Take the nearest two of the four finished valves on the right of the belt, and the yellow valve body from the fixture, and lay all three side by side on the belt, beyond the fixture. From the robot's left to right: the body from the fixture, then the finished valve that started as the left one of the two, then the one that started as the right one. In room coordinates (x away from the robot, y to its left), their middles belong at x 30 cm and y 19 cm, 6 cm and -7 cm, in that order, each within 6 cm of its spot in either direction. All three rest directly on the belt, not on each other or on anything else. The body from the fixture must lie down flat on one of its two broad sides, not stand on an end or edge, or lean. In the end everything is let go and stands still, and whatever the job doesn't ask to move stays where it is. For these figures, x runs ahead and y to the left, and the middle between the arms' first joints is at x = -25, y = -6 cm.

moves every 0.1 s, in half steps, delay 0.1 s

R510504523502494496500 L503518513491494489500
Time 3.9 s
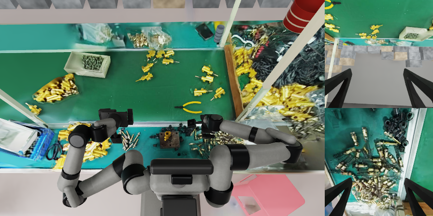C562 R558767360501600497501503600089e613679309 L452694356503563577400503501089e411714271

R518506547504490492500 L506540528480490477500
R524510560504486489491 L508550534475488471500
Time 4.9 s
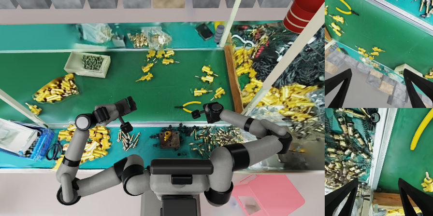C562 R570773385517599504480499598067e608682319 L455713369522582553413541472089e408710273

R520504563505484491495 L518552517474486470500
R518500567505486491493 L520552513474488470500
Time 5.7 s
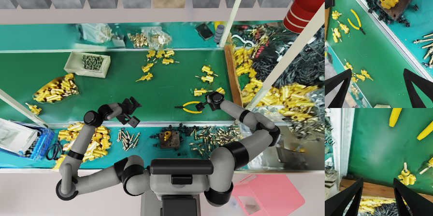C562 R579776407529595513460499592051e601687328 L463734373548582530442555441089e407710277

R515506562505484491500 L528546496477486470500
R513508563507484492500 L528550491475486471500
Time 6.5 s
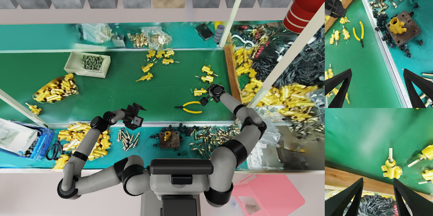C562 R586780425537590522446502584051e593693336 L472748371569570519470551420089e407713277

R497500525 L510510497491494489500
R500500523 L512514493490494487500
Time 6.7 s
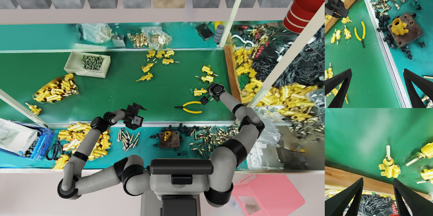C562 R587780427537590523444502583051e591694337 L472749371571568519473551418089e407714277

R501500522503498500500 L512516493490494490500
R499500518 L509512495491494492500
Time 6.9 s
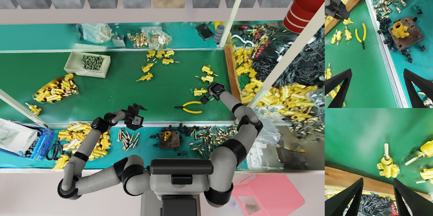C562 R587780429537590523444502583051e590695338 L473749371573566519476550417089e407714277

R495500516 L510514493491496492500e505518494
R498500517 L510514493493496490500e507520492
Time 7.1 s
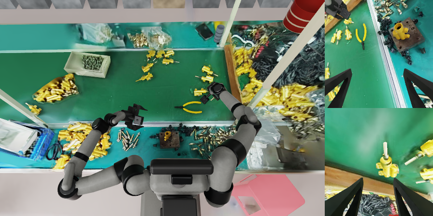C562 R588781430537590523444502583051e589696338 L474751370574565518479548415089e407715276

R499500518503496500500 L506506495495496494500
R499500516 L504502499496498495500
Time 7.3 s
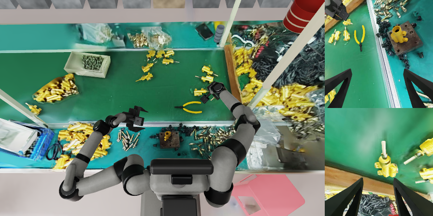C562 R588781431537590523444502583051e588696339 L475753370576563517481546413089e408716276

R496498511 L506504498
R495496509 L503504498
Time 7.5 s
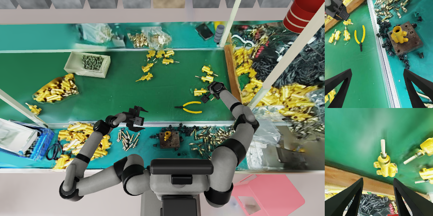C562 R588781431537590524443502582051e587696339 L475753369576563517482546413089e408717276

R496496508
R498496507
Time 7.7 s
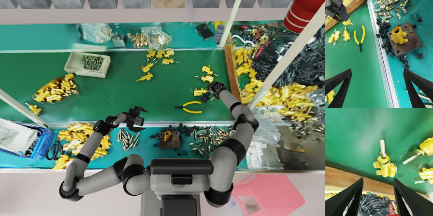C562 R588781431537590524443502582051e587696339 L475753369576562517482546413089e408717276

R498496507
R498498504
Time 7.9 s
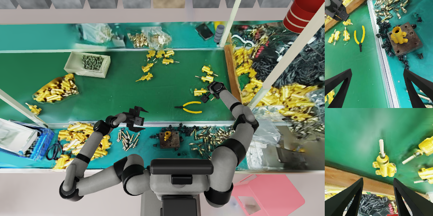C562 R588781432537590524443501582051e587696340 L475753369576562517482546413089e408717276

R498498504
hold
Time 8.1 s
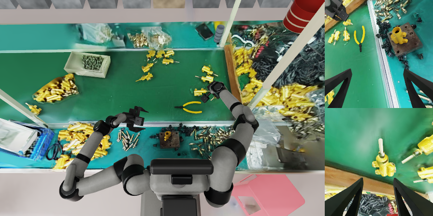C562 R588781432537590525443501582051e587696340 L475753369577562517482545413089e408717276

hold
hold
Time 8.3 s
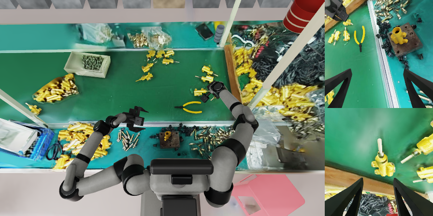C562 R588781432537590525442501582051e587696340 L475753369577562517482545413089e408717276

hold
Le513528490
Le525556486
L500494500e535570480
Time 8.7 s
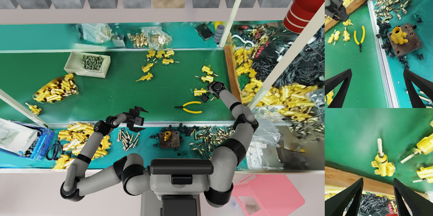C562 R588781432537590525442501582051e587696340 L475754369577562516483545412089e409719275

L502492503e540568487
L504498499e545572490
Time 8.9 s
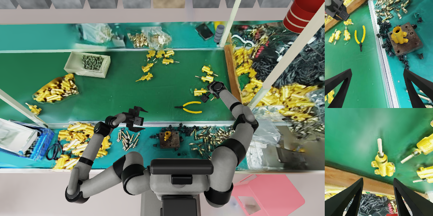C562 R588781432537590525442501582051e587696340 L475753369577562517483546413089e412725274

L506500501e552576493
L507496502
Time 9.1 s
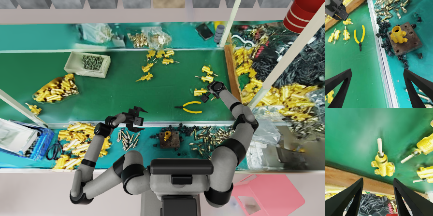C562 R588781432537590525442501582051e587696340 L474753369576562517483545413089e415730273

L507496502
L504500499
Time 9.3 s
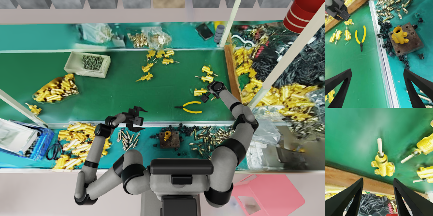C562 R588781432537590525442501582051e587696340 L475753370577561518484546413089e417733272

L503502498
hold
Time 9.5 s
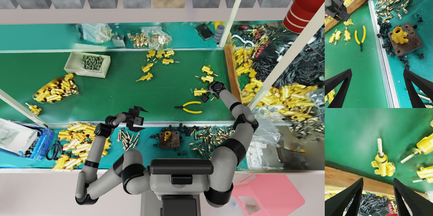C562 R588781432537590525442501582051e587696340 L475753369577562517483546413089e418734273

hold
hold
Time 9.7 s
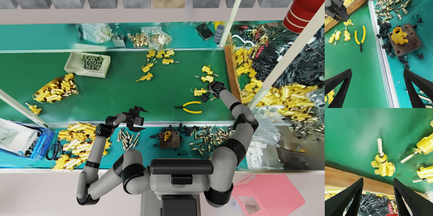C562 R588781432537590525442501582051e587696340 L475753369577562517483546413089e419735272

hold
hold
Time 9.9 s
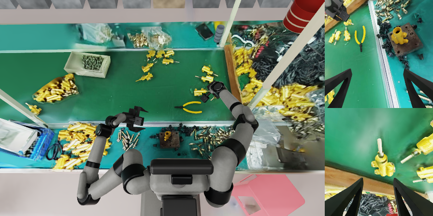C562 R588781432537590525442501582051e587696340 L475753369577562517483546413089e419735272

hold
hold
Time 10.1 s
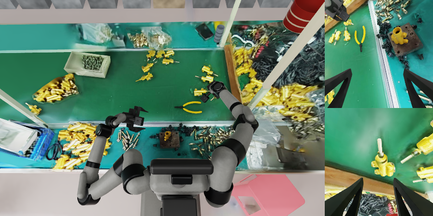C562 R588781432537590525442501582051e587696340 L475753369577562517483546413089e419735273

L514516499489506496500
L528530496477512493500
L526534495471514492500
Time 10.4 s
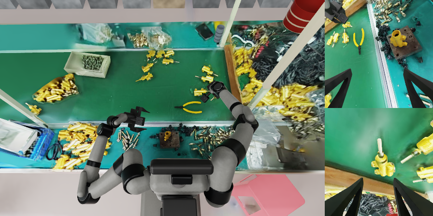C562 R588781432537590525442501582051e587696340 L478755369579560512481542411089e418735275

L525526496471516492500
L528526494471516492500e477464558
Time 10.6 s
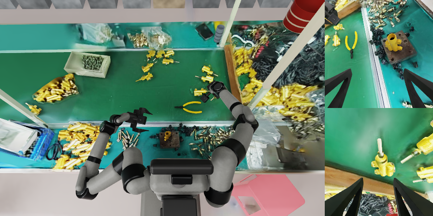C562 R588781432537590525442501582051e587696340 L481759368581558501478532408089e416733279

L526524495473516491500e482468559
R501528504491500512500 L525522496474516492495
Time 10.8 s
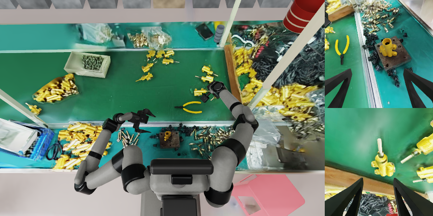C562 R588781432537590525442501582051e587697340 L485762366583555489473522406089e415730285

R503550508485500519500 L523518497477514493495
R500548500488502514500 L517506499488508494500
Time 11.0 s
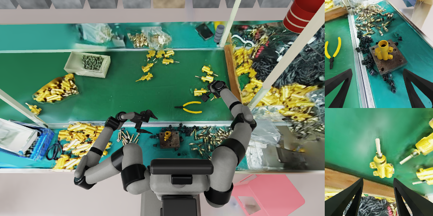C562 R589783434532592522442500582051e584698341 L487765365583551479468514406086e415729290

R485550494492498509500 L514510499486506495500e502490529
R481542502496496508500 L518516494482508493500e501488534
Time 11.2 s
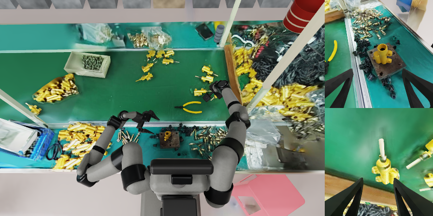C562 R590787434529594519443501582051e579700344 L489766364584548474465510407084e416730292

R496536501 L515514493484508495500
R496530495 L507502502492504496500
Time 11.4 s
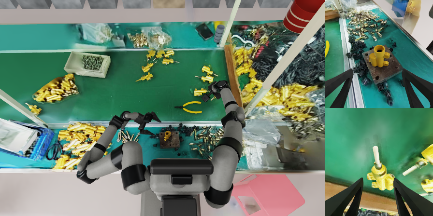C562 R589790435527594519443500582051e576702346 L491769363583545468463503407084e416729295

R491524495 L510502500
R496516498 L510508497498502497500e497484515
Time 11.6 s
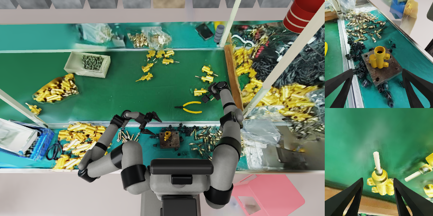C562 R589793434527595518442501582051e575704346 L492769363583544466461502408084e417729297

R500510500 L511510494e493480518
R496510498 L504504502500500500500
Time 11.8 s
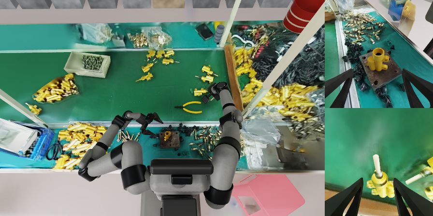C562 R589794434526595518443500582051e575705346 L494770361583542463460500409084e417729298

R494508499 L502502506
R494506502 L506506501
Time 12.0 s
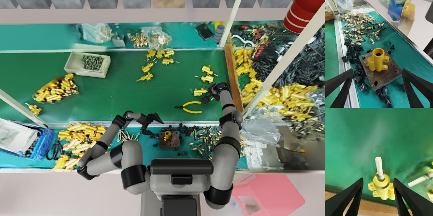C562 R590795434526595518443501582051e575706346 L494770362583542463459500409084e417728299

R496506501 L508510497499498498500e497488510
R494506499 L506508498e496486511
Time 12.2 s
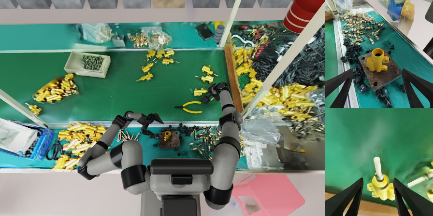C562 R590795434526595518443500582051e574707346 L495771361583542463459500409084e417727299

R496504501
R496500501 L495496509
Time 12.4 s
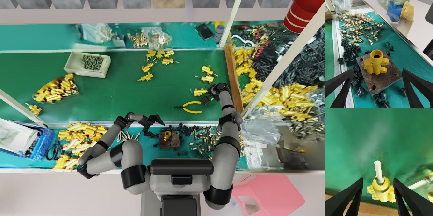C562 R589796434526595518443500582051e574708346 L496772360583541462459499409084e417726300

R494500499 L496498508
L496498505
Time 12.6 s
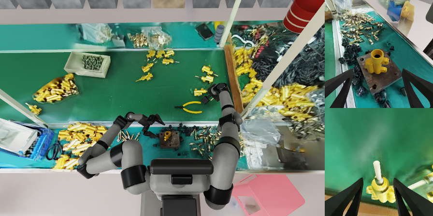C562 R589796434526595518442500581051e574708346 L496772360583541462459499409084e416726300

L498498504
hold
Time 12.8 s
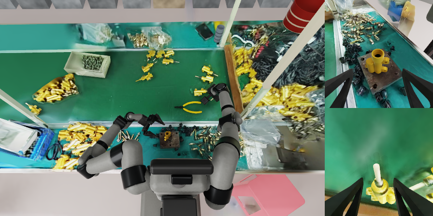C562 R589796434526595518442501581051e574708346 L496772361583541463460499409084e416726300

hold
hold
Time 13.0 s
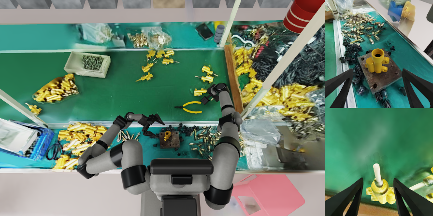C562 R588796434526595518442501581051e574708346 L496772361583541463460500408084e416726300

hold
hold
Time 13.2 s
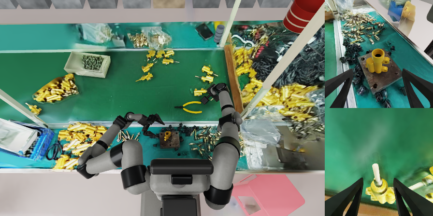C562 R588796434526595518442501581051e574708346 L496772361583541463460500408084e416726300

R501500502498500501460
R501500502498500501460
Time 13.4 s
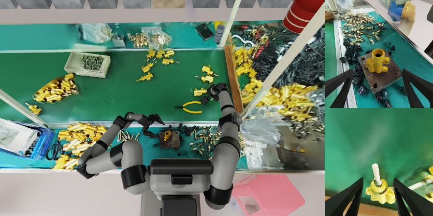C562 R589796434526595518442500582044e574708346 L496772361583541463460500408084e416726300

R497478500497500500463
R489458496497500500474
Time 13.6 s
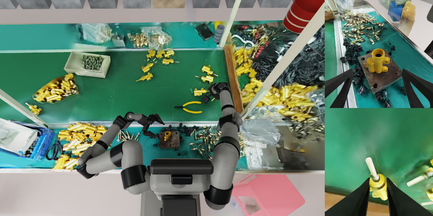C562 R589795435526595518442501582027e574708346 L496772361583541463460500408084e416726300

R489438499501502502474
R499418511506504498474
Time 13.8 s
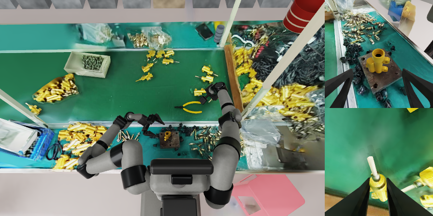C562 R584794432525596514441503580027e574703346 L496772361583541463460500408084e416726300

R507430520507504500490e522458493
R504458522507502500490e519486495
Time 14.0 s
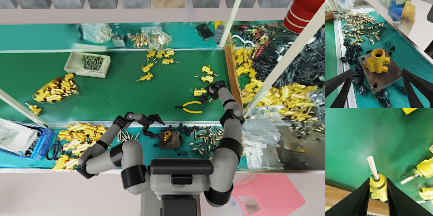C562 R584788432526596515442503581027e575697346 L496772361583541463460500408084e416726300

R503484513
R505494506
